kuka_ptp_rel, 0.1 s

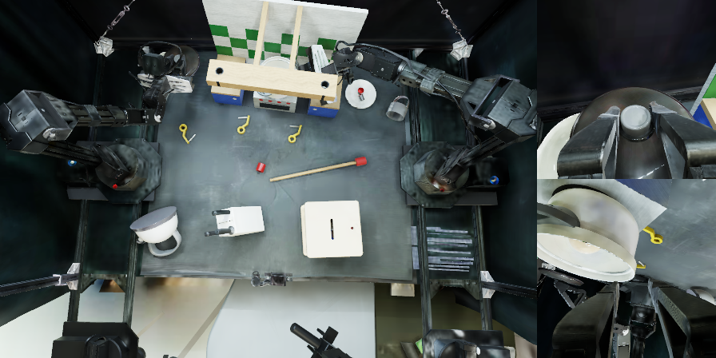R joints -38 4 19 40 37 94, 215 -35 162, 1 66 -75, -92 -29 -27, 25. L joints 41 -7 68 -48 -53 18, 316 306 128, 94 -19 -27, -17 -98 8, 25. Camera -200 22 1029, 18 1 -98, 2 -100 -1

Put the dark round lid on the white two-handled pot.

R: PTP_REL {A1 2.32, A2 -1.69, A3 1.80, A4 -3.48, A5 0.46, A6 -0.28}
R: GRIP(25.7)
L: PTP_REL {A1 -0.25, A2 -0.88, A3 -0.68, A4 5.82, A5 2.12, A6 -4.18}
L: GRIP(0.0)
